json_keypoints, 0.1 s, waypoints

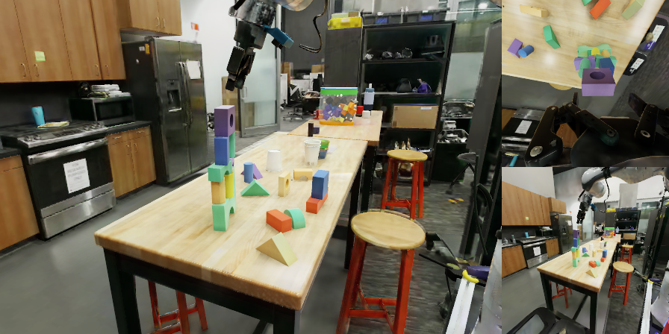R 644 -26 381, 29 14 -95, -45 90 -1, 87. Camera 88 580 424, 61 -74 -30, -77 -63 -1
{"arm": {"points": [608.2, -42.3, 494.3, 667.5, -73.7, 381.3, 619.7, 22.3, 380.4]}}

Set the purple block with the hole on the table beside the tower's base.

{"arm": {"points": [619.6, -41.4, 491.5, 680.3, -69.3, 378.2, 629.7, 25.6, 378.8]}}
